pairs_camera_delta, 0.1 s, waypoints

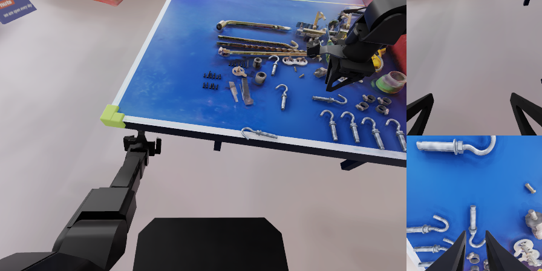R 338 -136 479, 0 49 87, 24 -84 48, 25. L -255 13 797, -11 -44 89, 98 7 16, 99. Base. Camera 407, 0 -50 -87

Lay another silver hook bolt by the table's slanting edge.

R: position x=-2 y=-1 z=+1 rotation rx=+0.1 ry=+0.3 rz=+0.0 grip=+2 | L: position x=+0 y=-1 z=+0 rotation rx=-0.5 ry=+0.0 rz=-0.3 | base forward=+0 left=+0 turn_left=+0.0
